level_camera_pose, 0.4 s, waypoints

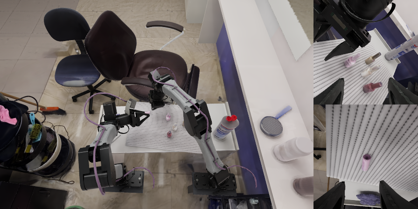R -44 890 474, -34 94 -6, 25 3 -97, 39. L -79 809 379, 87 32 39, 50 -65 -58, 51. Camera 974, -2 88 48, 100 2 0
R489723369466594494525503403039 L480702345587532539550435442051

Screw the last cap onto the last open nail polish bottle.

R488729368465593489524498403038 L480702345587532539550435442052
